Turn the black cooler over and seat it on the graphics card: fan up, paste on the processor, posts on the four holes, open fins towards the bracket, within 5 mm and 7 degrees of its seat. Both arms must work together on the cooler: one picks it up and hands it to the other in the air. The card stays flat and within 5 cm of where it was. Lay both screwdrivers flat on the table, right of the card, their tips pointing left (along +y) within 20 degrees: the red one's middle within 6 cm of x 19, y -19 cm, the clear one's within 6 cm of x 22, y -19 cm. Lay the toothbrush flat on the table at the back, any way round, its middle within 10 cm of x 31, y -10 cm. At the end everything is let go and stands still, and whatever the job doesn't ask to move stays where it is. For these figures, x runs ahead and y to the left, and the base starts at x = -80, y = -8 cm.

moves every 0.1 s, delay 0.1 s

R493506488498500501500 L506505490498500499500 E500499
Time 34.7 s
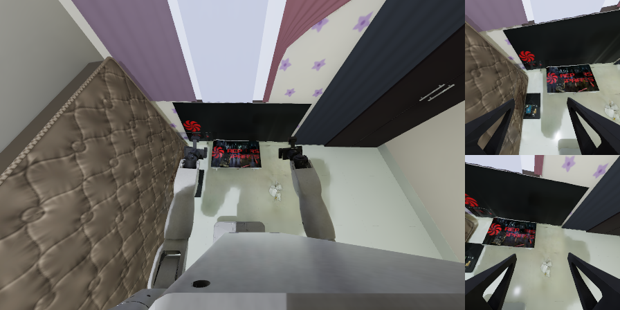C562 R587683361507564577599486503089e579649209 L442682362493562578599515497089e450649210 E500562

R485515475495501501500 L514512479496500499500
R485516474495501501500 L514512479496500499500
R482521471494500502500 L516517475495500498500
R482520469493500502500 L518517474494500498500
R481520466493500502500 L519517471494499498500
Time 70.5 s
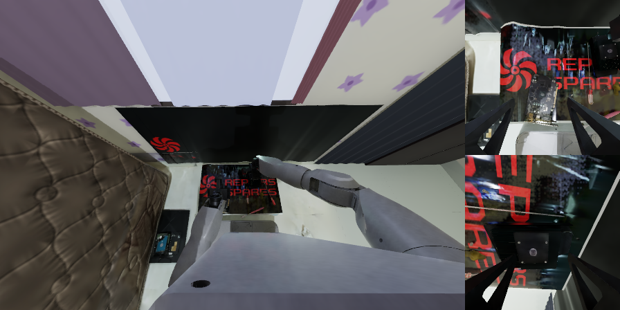C562 R540750343499600501484499599089e595627280 L477719305499589546600500502089e452645177 E500562

R500509500
R499507502
R499506502
R500505501500500501460
R500504501501500501460e499505495
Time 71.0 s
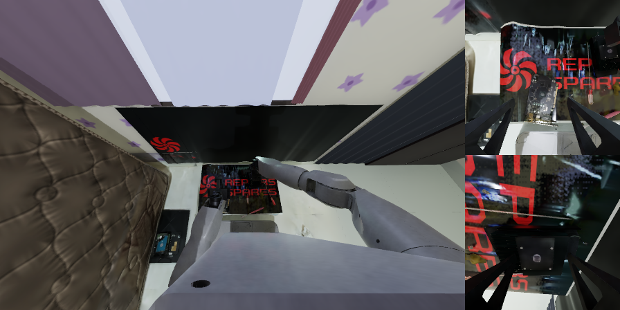C562 R539752343499600499484501599076e593628279 L477719305499589546600500502089e452645177 E500562

R501504501501500500460
R502505499501500500460
R502504501501500500460
R502504501501500500460
R501504500
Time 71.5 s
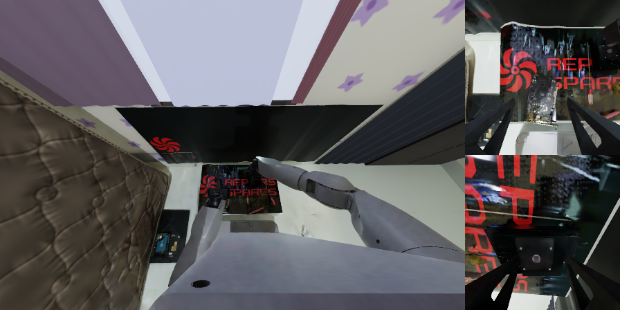C562 R539752343499600499484501599075e595628278 L477719305499589546600500502089e451646178 E500562

R502504500
R501504501
R501504501
R501504501
R501504500
R501504501
R502504501
R501504500
R501504501
R502504500
R502504501
R502504501
R501503501
R501503501
R501504501
R501504501
R502504500
R502504501
R502504500
R501504500
R501504501
R501504501
R502504501
R502504501
R501493500 L503497507500501491500
R501482500 L505492513500503483500
R500467498499500505490 L503486522502503477500
R500457501498500508490 L498483526502503476500
R497447503497501517490 L503483526502504473500e460502524
R494442503496502524490 L505484526502504473500e458501527
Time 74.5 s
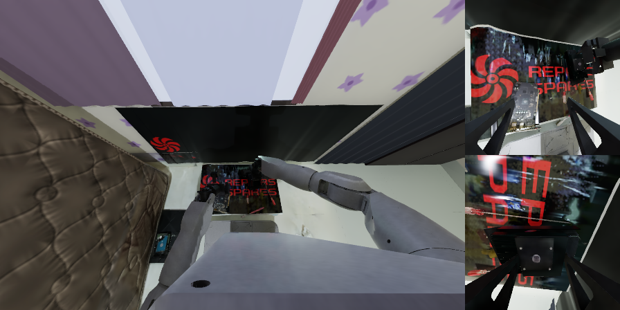C562 R537741339490599497483501598075e605625277 L483712312534582547593464496089e444646183 E500562

R492448496493502529490 L502486526502504473500
R495458490492501529490 L501486527502504474500
R493469484492500528490e523504475 L504486527502503474500e476501532
R490472483492500529490e515509475 L508485527502503473500e477501535
R485473483492500530490 L507486525502504474500
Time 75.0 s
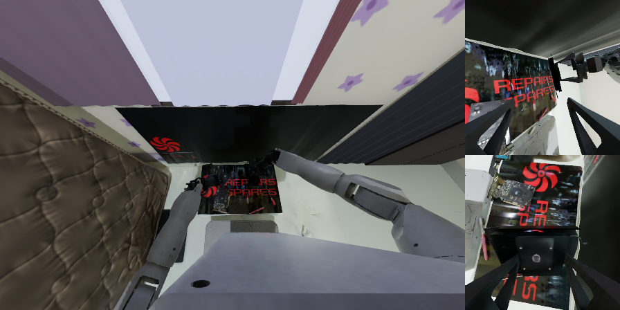C562 R531716337439578487484504599075e621622269 L489701325576547544558419487089e430647198 E500562

R486475484492500530490 L505487527502503475500
R488476489492501530490 L510487526501503477500
R488476490492501530490 L515489523501503479500e498503537
R487479490493501529490 L516490521501503481500e499502535
R485480489493501528490 L516492519501503483500
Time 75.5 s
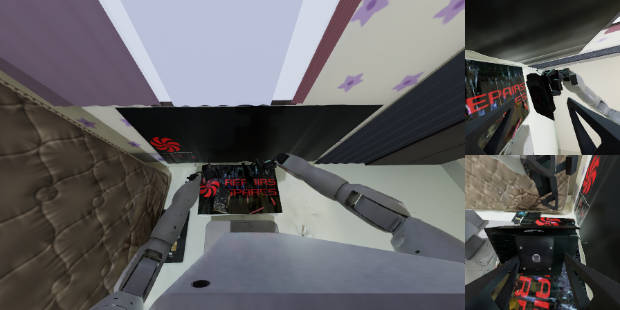C562 R526704331411540479481508598075e621627261 L494694334590514540523404483089e428647212 E500562

R484483490494500525490 L512495518501501488500
R486485493495500522490 L517495515501500490500
R489488496496500517490 L522497507500501494500
R491489499497501513490e482513494 L520499503500500496500e503502509
R495493501499501507490e489509496 L510502501e497500505
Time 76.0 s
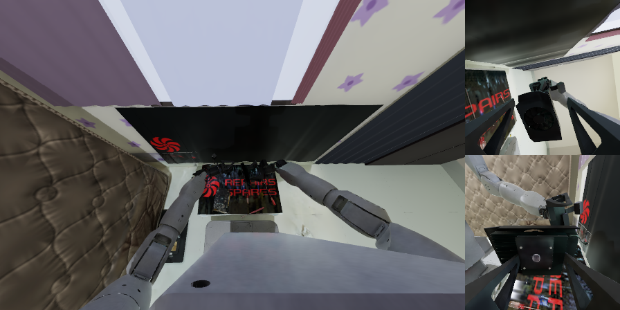C562 R521697326403502477477510597075e612634257 L503691340592496538504402481089e431648223 E500562

R497496503500501504490 L501503501
L494503503
R499497503 L496502502
R499496504 L499502501
R499496504 L499503500
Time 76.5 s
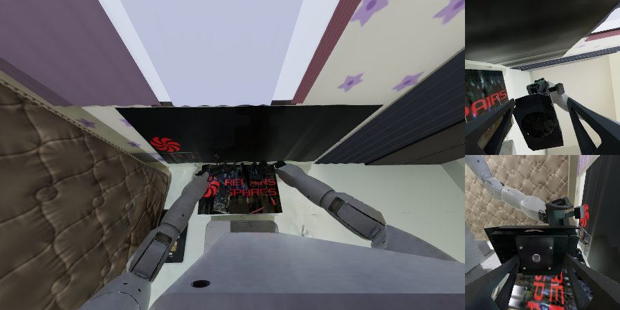C562 R520697325402499478478510597075e610636256 L503691340592496538504402481089e431648223 E500562

R499497503 L499503500
R499498503 L500502500
R499498502
hold
hold
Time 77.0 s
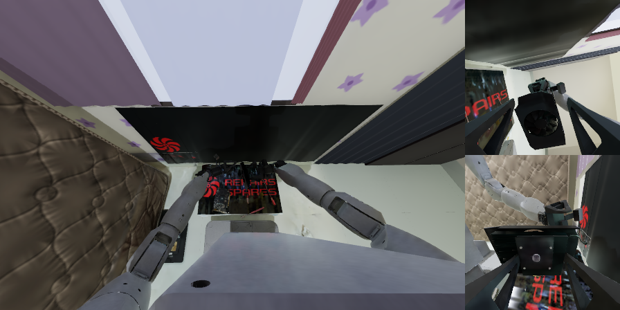C562 R520696326403498478478510597075e610636256 L503691340592497538504402481089e431648223 E500562

R501502500
R501502500
R501502500
R501502500
R500502500
hold
R500502500
hold
R501502500
R500502500
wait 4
L506506499
L513510498501499500500
L511508499
L516504498
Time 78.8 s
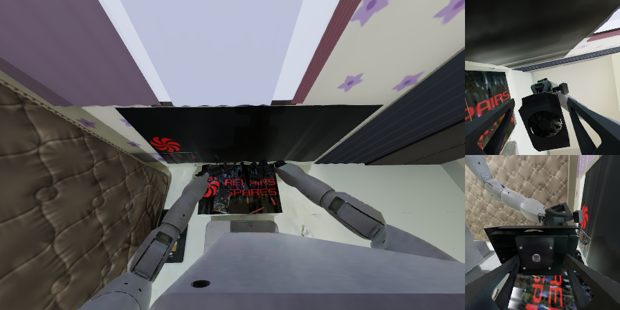C562 R520696326403498478478510597075e610636256 L505694340592497540506402480089e432648224 E500562

L515503499501500499500
L514503501
L512503500
L511501501e501501504
L509501501e500501504
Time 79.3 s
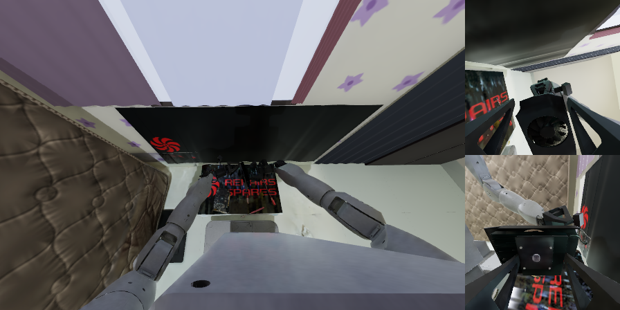C562 R520696326403498478478510597075e610636256 L510695340592496540505402479089e435649224 E500562

L508500502
L507501503
L505501502
L504500501500499499460
L503500501500499499460
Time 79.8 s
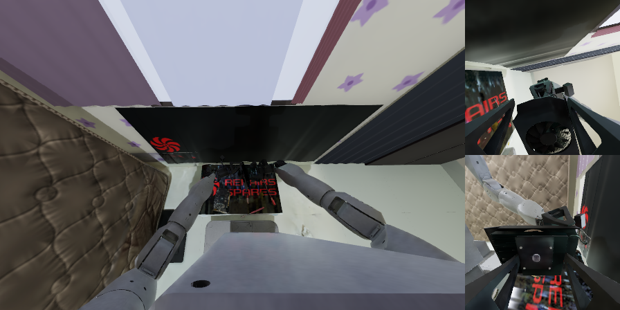C562 R520696326402498478478510597075e610636256 L513695340592496540505402479084e436649225 E500562

L502502500499500500460
L502501501500500500460
L502501501500500500460
L502502500
L502502500
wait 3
R499501500500500500516
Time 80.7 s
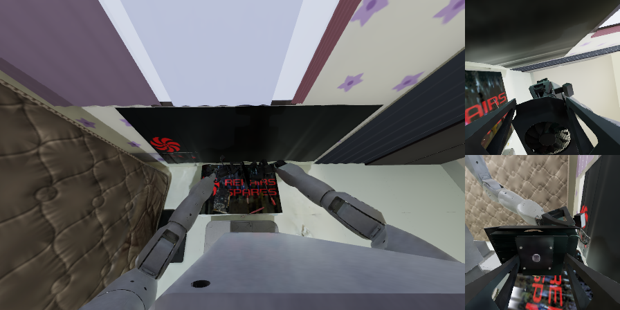C562 R520696326402498478478510597075e610635256 L513695340592496540505402479084e436649225 E500562

R500501500500500500516
R500502499500500500515
R500503499 L499498500
R501503500 L499497500
R501503500 L500498500
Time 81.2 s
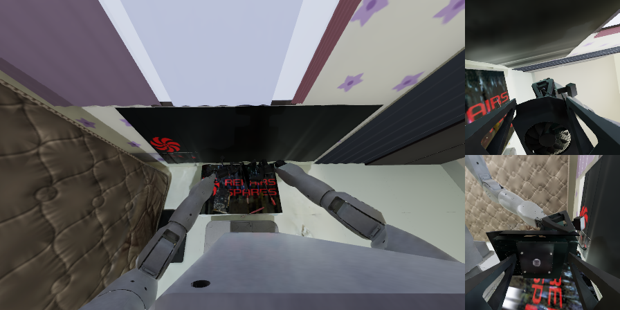C562 R520695326402498478478509597089e610635256 L513696340591497540506402480084e436649225 E500562

R501503499
R514506501498502497500
R527508501496505495500
R528515495493512488500 L496505497500501505490
R524523486489518483500 L492509495500502511490
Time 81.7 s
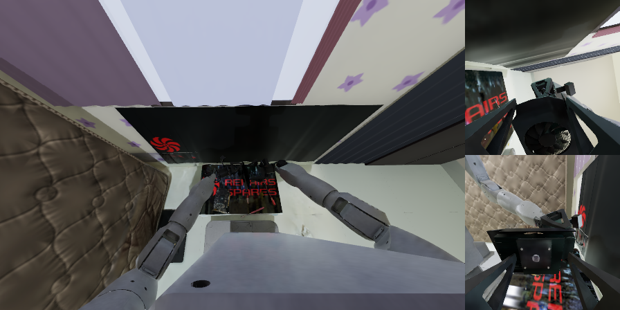C562 R523695328401501483484513598089e614634254 L513695341592497540506402480084e435649225 E500562

R517526474487518481494 L487514490500504517490
R509528469486517481494 L483518487499505521490
R504525470487517482488 L480522483499506525490
R502522474488518483492 L478523481500507528490
R502523474488518482488e515498466 L479525480500507529490e468490496
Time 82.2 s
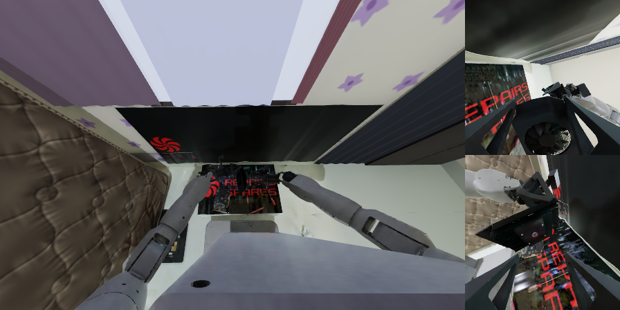C562 R529707320408536517529533590075e631629237 L507703336589533532541412477084e426646223 E500562

R502524473487518482492e508502467 L478524481500507529490e470490499
R500524472487518483488 L476525482500507530490
R497524471487518483492 L476524486501507530490
R496524473487519483488 L478523487501507529490
R494522475487519484492 L480526484500508529490e485494510
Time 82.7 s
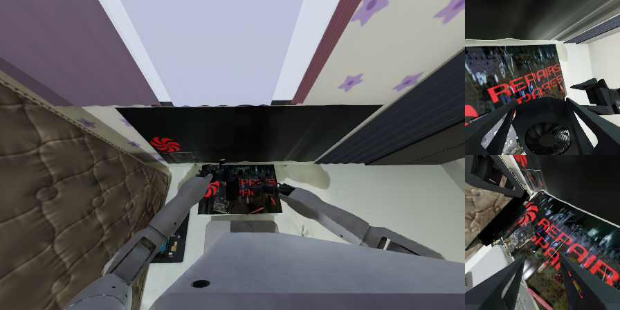C562 R531718311432565532565534568057e633630225 L497714327566571524575440472084e416643221 E500562

R492523474487519484490 L479529484500507529490e487494513
R491525473487518484495 L475529487500507530490
R489526473487518484500 L473531493502506529490
R488526473487519484500 L479534491502506527490
R487528474487519485500 L489536490500505520490e507503517
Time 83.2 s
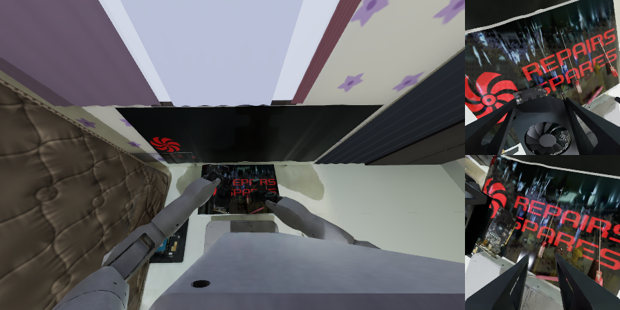C562 R530730301473590534594517530045e617640213 L485730319521596518591488461084e414641226 E500562

R487532474487519485500 L495537489499504515490e506502520
R490535479489516487500e442522484 L493527501500502509490
R490535484490513489500e445518490 L486518513503499507490
R492523490494507494500 L491510511502499504490
R494510494497502499500 L496506503e497499508
